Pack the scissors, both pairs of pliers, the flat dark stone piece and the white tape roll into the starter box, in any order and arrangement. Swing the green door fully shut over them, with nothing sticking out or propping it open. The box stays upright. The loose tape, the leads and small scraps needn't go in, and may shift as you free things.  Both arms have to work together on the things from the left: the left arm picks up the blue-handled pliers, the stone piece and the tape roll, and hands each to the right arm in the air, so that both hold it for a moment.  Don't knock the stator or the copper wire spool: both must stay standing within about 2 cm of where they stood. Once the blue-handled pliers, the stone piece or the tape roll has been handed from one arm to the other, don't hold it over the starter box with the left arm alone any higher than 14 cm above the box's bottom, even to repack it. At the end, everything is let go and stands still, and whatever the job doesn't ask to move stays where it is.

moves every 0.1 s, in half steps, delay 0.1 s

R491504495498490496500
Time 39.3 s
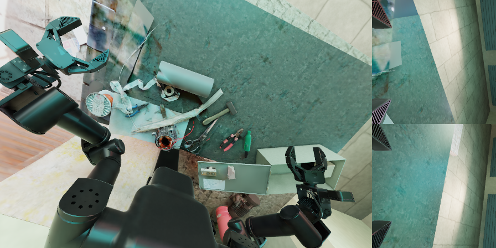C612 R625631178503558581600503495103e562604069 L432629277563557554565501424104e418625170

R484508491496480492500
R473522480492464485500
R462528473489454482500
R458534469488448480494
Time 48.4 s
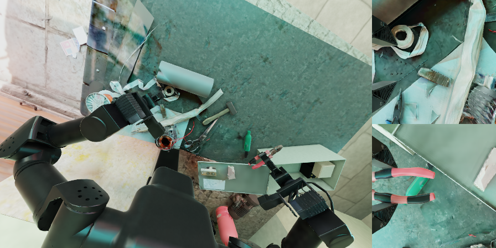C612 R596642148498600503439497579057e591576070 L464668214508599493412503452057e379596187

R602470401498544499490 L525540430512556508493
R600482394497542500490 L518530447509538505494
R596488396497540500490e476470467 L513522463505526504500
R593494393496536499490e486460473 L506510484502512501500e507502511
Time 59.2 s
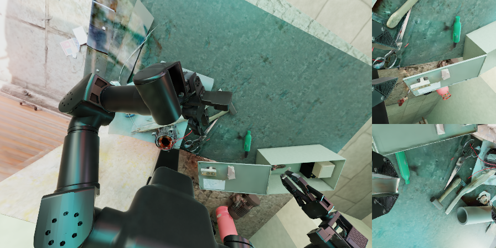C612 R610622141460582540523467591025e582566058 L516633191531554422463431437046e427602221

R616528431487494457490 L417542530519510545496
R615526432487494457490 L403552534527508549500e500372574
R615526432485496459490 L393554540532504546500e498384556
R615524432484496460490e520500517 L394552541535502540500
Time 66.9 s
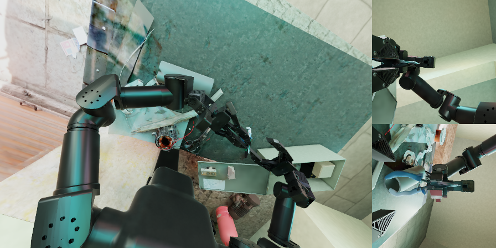C612 R573626178426519564559472576077e588583071 L558612183574481436441528424015e431605219

L502496501e501506493
L500496503e498506493
L500496500
hold
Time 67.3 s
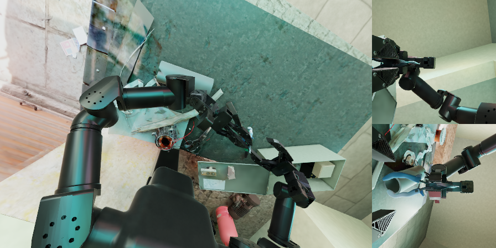C612 R573626178426519564559472576077e588584071 L559612184574481436441528424015e432607218

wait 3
R484504513
R468506523
R450508534
R444510542
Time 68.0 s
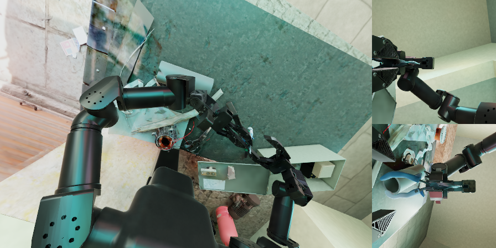C612 R569628181426520565559472576077e588585072 L559612184574480436441528424015e433607218

R452506535
R465502526
R483500514499498502460
R492498504499500502460
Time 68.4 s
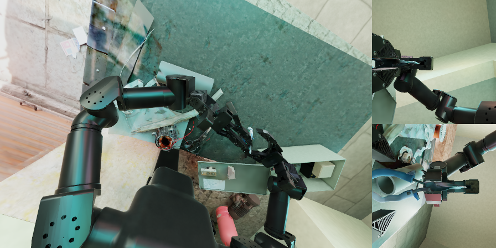C612 R561629188426519564559473576070e587588074 L559612183574480436441528424015e432607218

R497498500500500500460
R498500499500500500460
R498500499501498498460
R497500500501498498460
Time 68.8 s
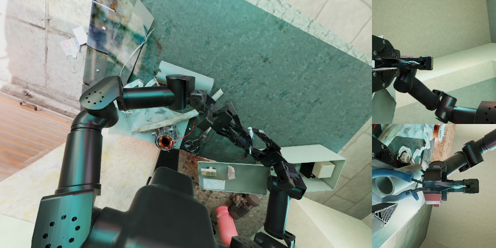C612 R561629188426519565559473576057e587588074 L559612184574480436441528424015e432607218

hold
hold
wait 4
L500500500500500500521
L500500500500500500521
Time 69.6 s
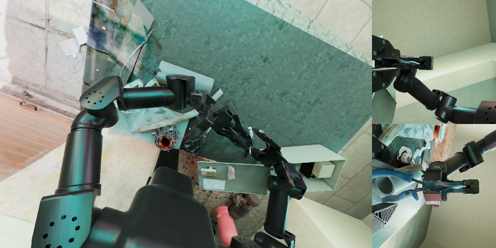C612 R561629188426519564559473576057e587588074 L559612184574480436441528424016e432607218

L500500500500500500519
L500502500500500500509
hold
hold
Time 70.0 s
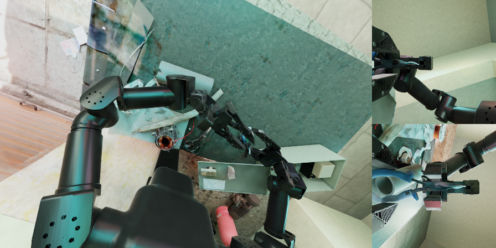C612 R561629188426519564559472576057e587588074 L559612183574480435441528424035e432607218

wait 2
R521496484 L480508517
R543494468500500497490 L460514532504500501500
R582506449498492480490 L433540548523506509500
R605510437499484467490 L415554551541512514500
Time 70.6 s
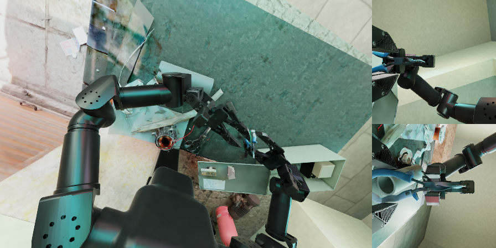C612 R567628181424522561554469578057e589585074 L551616187572486432438531428036e427604220

R628512435498482456490 L409564554555516518507e440450533
R634514435497480448490 L406570549561520520507e443450527
R635514431494482442490e525474516 L409564552560518519509
R633514429493486444490e518476510 L411566553561518520506
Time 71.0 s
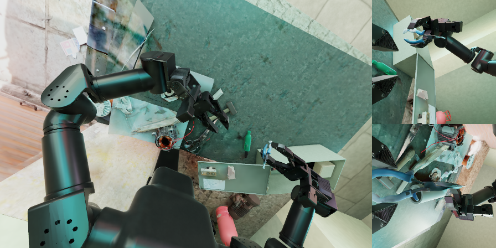C612 R592632167428550548527457586057e595578077 L532631195561525425424546454042e417595225

R630510427491490445490 L408566553563520522508
R628512420486494446490 L408566553562522523506
R623510413481496448490 L408566553559522524508
R619512409479498448490 L409566552559522524505e464474499
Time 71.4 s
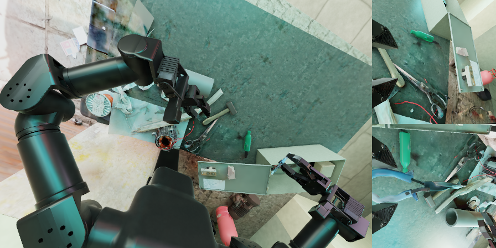C612 R614634152447575538506458591057e597574077 L515644204544560434413546484050e410586228

R614508408474500447490 L410566550559522524507e465482494
R611508403472504450490e491478477 L413564547557522522505
R603506404468504454490e494474479 L409566549556524524508
R595510397461504456490 L408566550556526524506
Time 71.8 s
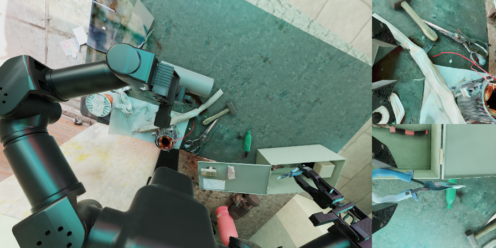C612 R637637133479596521493477597057e596572074 L497659214522589461406530517057e404582228

R569534425467504467490 L417560545552524523507
R545558449478504479490 L425554539546522520505
R521596478489502491490e504508508 L447540523532516514500
R506624492e509510518 L463528513521510510500e489514485
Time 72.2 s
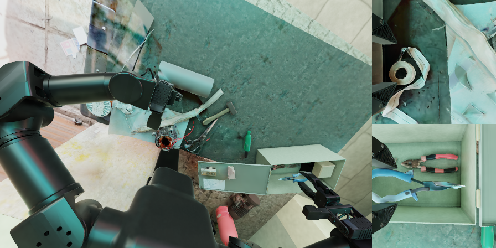C612 R650650119501600501492499600057e595573074 L480672224502600496408504540064e400581226

R499636492 L482512506509504505500e493512489
R498638496 L494504498
R500612500
R501590498
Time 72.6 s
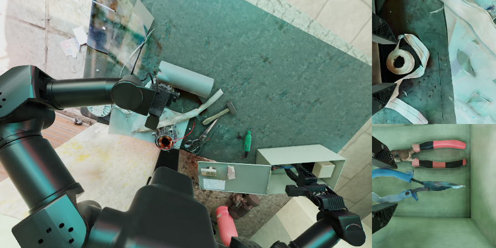C612 R650674118500600500492500600057e597576078 L477674225500600499409500542064e399582225

R506556500
R506534500
R504514501
R503506500
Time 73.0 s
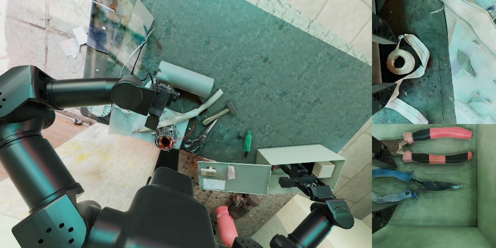C612 R650684118500600500492500600057e598579082 L477674225500600499409500542064e399582225

R504500498
R503500497
R504500495
R504500495
R501500496
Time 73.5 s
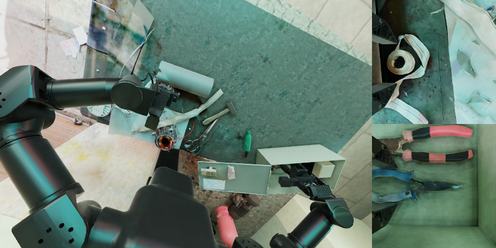C612 R650685118500600500492500600057e598579083 L478674225500600499409500542064e399582225

hold
hold
hold
hold
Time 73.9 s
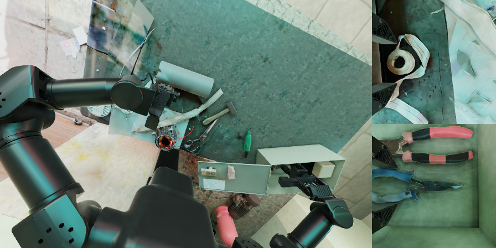C612 R650685118500600500493500600057e598579083 L477674225500600499409500542064e399582225

R500500500500500500514 L500508497500512500494
R500500500500500500510 L499516492500524500494
R500500500500500500509 L501532493500522500492
L503544497500514500495
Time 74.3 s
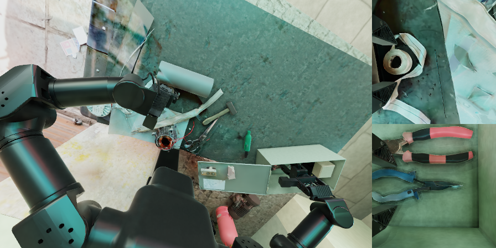C612 R650685118500600500493500600064e598579083 L477676224500600499414500550060e400583225

L501544498
L500538494
L500522494
L498510496
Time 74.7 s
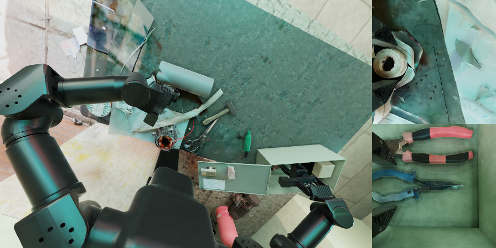C612 R650685118500600500493500600066e598579083 L477683224500600500416500554057e402585225

L501504498
hold
hold
hold
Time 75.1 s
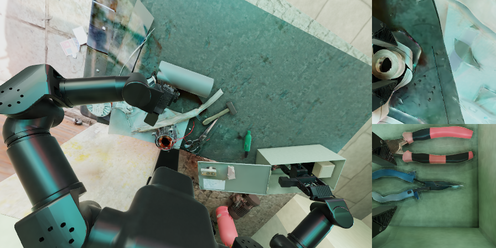C612 R650685118500600500493500600066e598579082 L477684223500600499416500554057e403586225

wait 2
R500476500 L500500500500500500478
R500454500 L500500500500500500478
R503418497 L500500500500500500482
R501394496 L500500500500500500487
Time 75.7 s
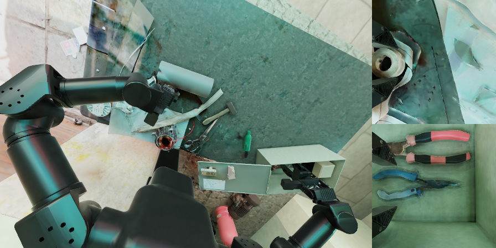C612 R649676119499600500493500600066e598576079 L477684223500600499416500554048e403586225

R504376495 L500476500500500500471
R502372494 L500450500500500500471
R489388504505500504500 L515422494496500492460
R476404513509500511500 L530408486492500485460
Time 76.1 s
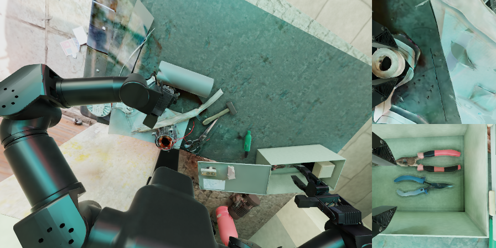C612 R649653119499600500493500600066e596571074 L478678222500600498416501554048e401584225

R441432529516502527500 L559410464481502470460
R417450542522506539500 L585418443471502460490
R400464547521508547500 L597424435465502455490
R392468553520508551500e504472495 L601426433463502453490e504518493
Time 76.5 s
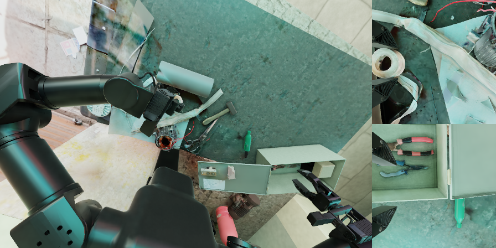C612 R636639127477596515498484599066e596567071 L491661211523595480420530553048e399580226

R387470556514510551500e505470497 L603430438462502455490e515532492
R388470555507512553500 L606432430459502455490
R388468557507514553500 L610432436462500455490
R389470560506514552500 L611432440462500455490
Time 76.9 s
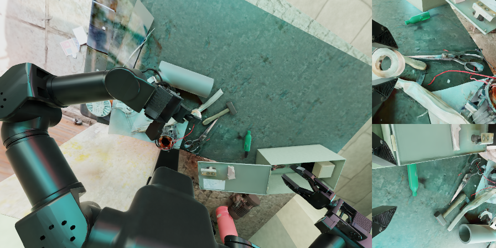C612 R611629143442575531518474595066e595563070 L516644196554570454440571538048e404587225

R388468565503520552505 L614434442462500455490
R389468566501522551505 L616434446461500456490
R389466569500526550505 L619434449461500456490e583576473
R389464569497528550500 L624436453461500456490e596580464
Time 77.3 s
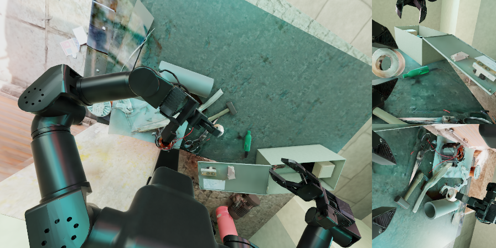C612 R592623156427553543539481590070e593563067 L536632187570540440464591518048e414596223

R401468561495528543500 L617440458462498458490
R414474555495528537500 L606444464467498462490
R438480539496520526500 L576460478477498475490
R455486522499514517500 L554472486485498484490
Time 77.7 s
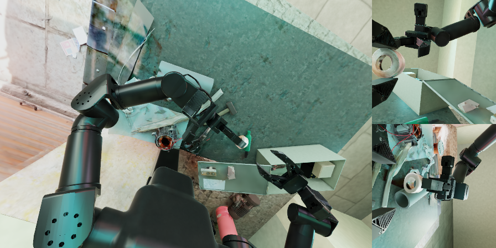C612 R573616170425531558561499579071e589563062 L559620179576501436492599493048e432608217

R480494512499508507500e488508490 L527486496494498492490
R492500501 L510494498
L500496503
L500496503
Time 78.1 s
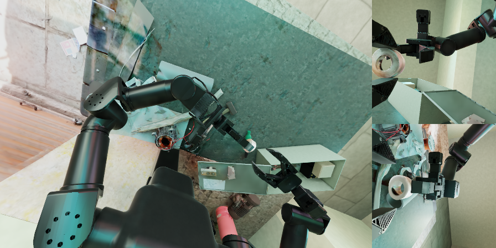C612 R570615171426529561564502577071e587564061 L562619178577497436496599491048e437609215

L500496503
L502498504
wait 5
R488508514
R477514527
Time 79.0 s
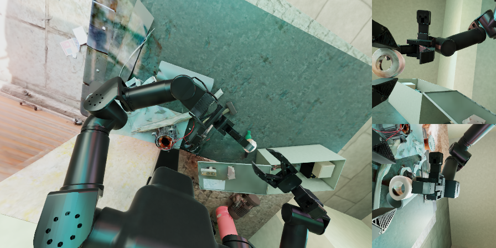C612 R570616171426529561564502577071e587564061 L562619178577497436496599490048e437609215

R461518537
R451520542
R456516533
R468510523
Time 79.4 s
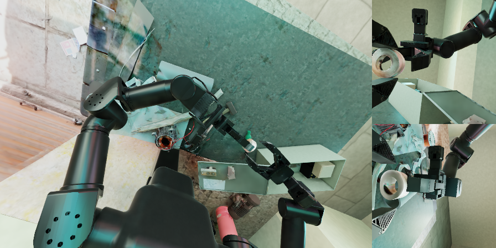C612 R563619179427529561565501576071e591565065 L562619178577497436496599490048e437609215

R485506511499498502460
R495502503500498500460
R502500501500500500460
R501500498500500500460
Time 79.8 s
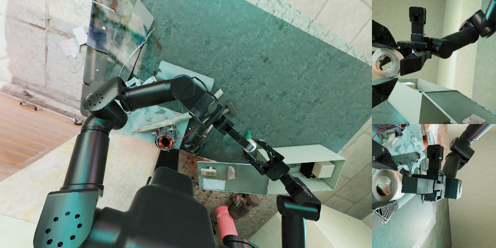C612 R560620181426529561564502577050e593564068 L562619178577497436496599491048e437609215

R501500498500500500460
R501500498500500500460
hold
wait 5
L500500500500500500523
